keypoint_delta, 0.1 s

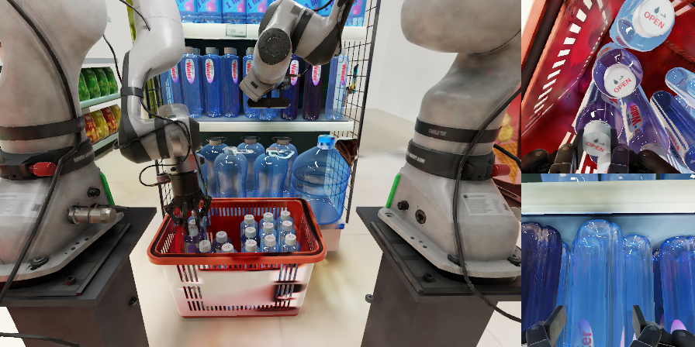R 19 89 948, -3 34 94, -100 1 -3, 75. L -194 459 660, 11 98 -18, 85 0 52, 31. Camera 735, 0 39 92, 100 -1 0

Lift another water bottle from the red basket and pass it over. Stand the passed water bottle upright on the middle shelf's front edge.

R501539411516502499487500500 L496394498474500484527500516
